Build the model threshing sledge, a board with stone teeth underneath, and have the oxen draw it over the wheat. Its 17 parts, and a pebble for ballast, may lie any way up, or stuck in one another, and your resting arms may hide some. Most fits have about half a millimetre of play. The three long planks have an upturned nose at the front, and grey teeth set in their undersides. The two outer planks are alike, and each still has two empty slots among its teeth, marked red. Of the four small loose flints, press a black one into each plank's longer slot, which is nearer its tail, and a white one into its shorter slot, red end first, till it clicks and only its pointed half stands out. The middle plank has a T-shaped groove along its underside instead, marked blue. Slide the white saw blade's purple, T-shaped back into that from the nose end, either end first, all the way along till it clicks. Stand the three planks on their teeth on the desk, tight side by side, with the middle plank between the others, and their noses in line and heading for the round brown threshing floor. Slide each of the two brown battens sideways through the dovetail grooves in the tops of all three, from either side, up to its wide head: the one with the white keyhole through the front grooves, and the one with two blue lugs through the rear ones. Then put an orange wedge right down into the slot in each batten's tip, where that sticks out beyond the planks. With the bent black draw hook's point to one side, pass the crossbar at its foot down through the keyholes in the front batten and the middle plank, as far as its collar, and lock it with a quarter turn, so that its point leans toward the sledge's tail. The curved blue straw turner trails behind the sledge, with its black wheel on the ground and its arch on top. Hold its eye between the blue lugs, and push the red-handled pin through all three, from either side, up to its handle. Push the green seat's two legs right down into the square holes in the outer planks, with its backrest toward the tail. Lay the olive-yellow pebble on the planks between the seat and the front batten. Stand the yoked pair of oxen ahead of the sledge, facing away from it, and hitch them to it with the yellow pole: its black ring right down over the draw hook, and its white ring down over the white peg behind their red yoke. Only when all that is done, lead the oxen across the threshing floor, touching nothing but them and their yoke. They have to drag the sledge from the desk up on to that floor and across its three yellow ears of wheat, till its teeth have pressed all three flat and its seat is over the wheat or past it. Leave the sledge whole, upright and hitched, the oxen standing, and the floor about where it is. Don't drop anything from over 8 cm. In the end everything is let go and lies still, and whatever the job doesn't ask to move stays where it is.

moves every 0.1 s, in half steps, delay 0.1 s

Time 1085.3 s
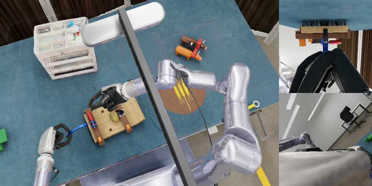C569 R459750334414479453456577546024e575714342 L432796321587526542457498590008e404714254

R499498504
R499500502
hold
R494490509513492501500
R491482516528484500500
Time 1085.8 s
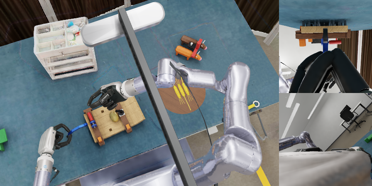C569 R458749335416482449455575548024e574712343 L432796321587526542457498590008e404714254

R489478522532482502500
R490482520532480502500
R489488517530482501500
R490492515530482501500
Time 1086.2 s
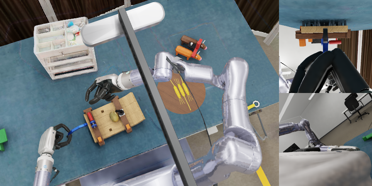C569 R457746338425495434446562557024e571707344 L432796321587526542457498590008e404714254

R491498512532480500500
R490502513532480500500
R492506510530478501500
R492510510530480501500
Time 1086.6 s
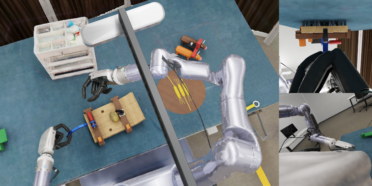C569 R455747341438514423435546561024e568705345 L432796321587526542457498590008e404714254

R493514508530480499500
R493516508530478499500
R493518506530480499500e486510499
R492518503530480501500e486512497
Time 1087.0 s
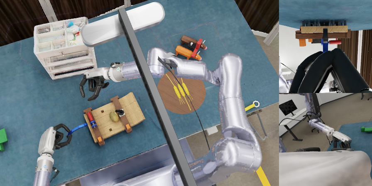C569 R455750342449531420427534559024e566704345 L432796321587526542457498590008e404714254

R491518501530478501500
R490518504530480499500
R492520503530480499500
R492520503530478499500
